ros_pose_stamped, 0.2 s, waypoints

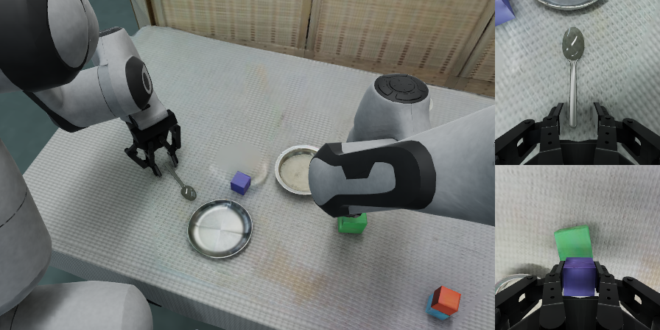R 418 -79 103, 1 -1 -100, -100 -7 -1, 33. L 425 346 21, -19 -29 -94, -83 56 0, 36. Camera -5 1 812, 52 17 -84, 32 -95 1
right_pose: {position: {x: 0.4180, y: -0.0790, z: 0.1034}, orientation: {x: 0.732, y: -0.682, z: 0.007, w: 0.000}}
right_gripper: {position: 0.0327}
left_pose: {position: {x: 0.4254, y: 0.3460, z: 0.0210}, orientation: {x: 0.462, y: -0.870, z: 0.084, w: 0.154}}
left_gripper: {position: 0.0360}

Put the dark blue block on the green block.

right_pose: {position: {x: 0.4220, y: -0.0979, z: 0.1115}, orientation: {x: 0.761, y: -0.648, z: -0.002, w: 0.002}}
right_gripper: {position: 0.0000}
left_pose: {position: {x: 0.4283, y: 0.3451, z: 0.0191}, orientation: {x: 0.460, y: -0.871, z: 0.085, w: 0.152}}
left_gripper: {position: 0.0361}
